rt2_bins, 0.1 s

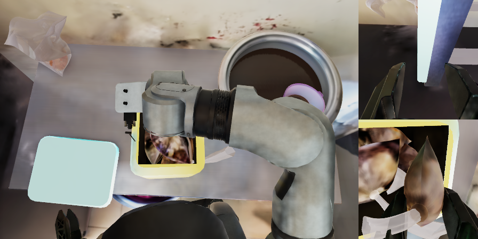R 305 -23 161, 27 -1 -96, 94 -23 26, 29. L 142 254 7, 99 11 0, 0 0 -100, 43. Camera 115 -7 662, 29 -6 -95, -19 -98 0

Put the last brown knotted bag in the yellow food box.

0 128 128 118 128 128 128 211 133 129 128 128 129 128 144
